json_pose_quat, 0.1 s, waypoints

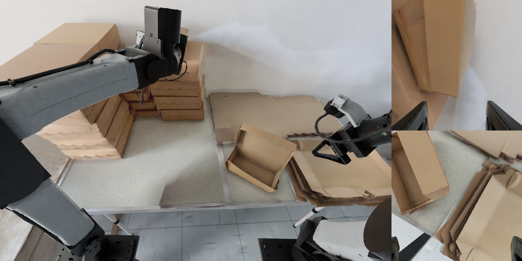R 216 -346 211, 40 28 -87, 56 -83 -1, 94. L 466 72 370, 98 2 -20, 20 -26 94, 49. Camera -82 -12 572, 69 4 -72, 3 -100 -3
{"right": {"position": [0.216, -0.346, 0.211], "rotation": [0.079, -0.926, -0.281, -0.238], "gripper": 0.094}, "left": {"position": [0.466, 0.072, 0.370], "rotation": [0.379, 0.612, 0.474, 0.507], "gripper": 0.049}}

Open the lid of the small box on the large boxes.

{"right": {"rotation": [0.079, -0.925, -0.283, -0.241]}, "left": {"position": [0.467, 0.075, 0.359], "rotation": [0.370, 0.611, 0.485, 0.505], "gripper": 0.050}}
